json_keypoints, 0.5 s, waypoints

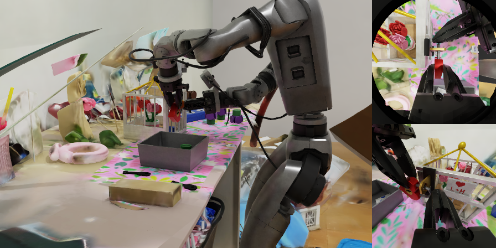R 285 -14 100, 94 32 -13, 33 -94 1, 0. L 287 44 113, -3 -41 -91, -100 9 -1, 16. Camera -66 1226 368, 26 -94 -24, -96 -26 0
{"right": {"points": [172.1, -52.9, 115.7, 281.2, -4.6, 99.6, 287.8, -23.5, 99.8]}, "left": {"points": [291.3, 93.2, 222.5, 269.6, 45.6, 113.1, 305.4, 42.2, 113.4]}}

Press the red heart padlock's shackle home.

{"right": {"points": [173.3, -48.1, 114.9, 282.0, 1.3, 99.4, 288.7, -17.5, 99.5]}, "left": {"points": [291.3, 90.8, 222.4, 277.5, 42.1, 113.1, 297.4, 40.3, 113.2]}}
